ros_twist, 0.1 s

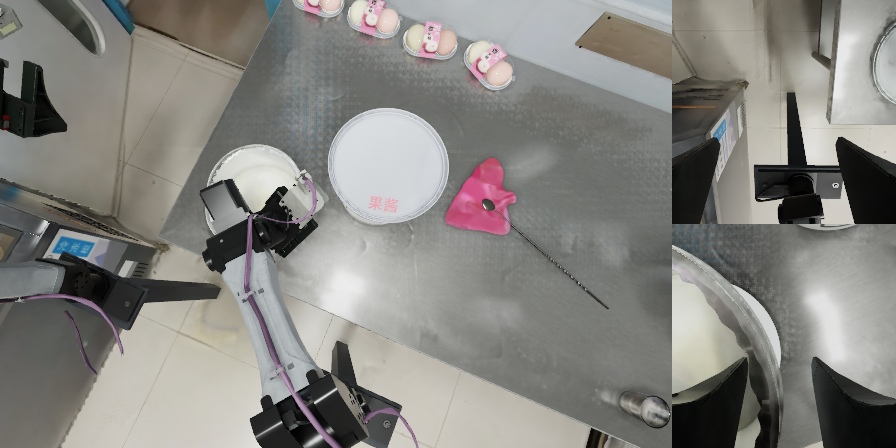R 300 -54 112, 59 -23 -77, -44 -90 -7, 48. L 275 357 307, 47 1 -88, 1 -100 -1, 87. Camera 208 -192 824, 17 7 -98, 40 -92 0

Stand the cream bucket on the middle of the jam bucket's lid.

right_twist: {linear: {x: 0.000, y: 0.000, z: 0.000}, angular: {x: 0.00, y: 0.00, z: 0.00}}
right_gripper: {position: 0.048}
left_twist: {linear: {x: 0.000, y: 0.000, z: 0.000}, angular: {x: 0.00, y: 0.00, z: 0.00}}
left_gripper: {position: 0.087}
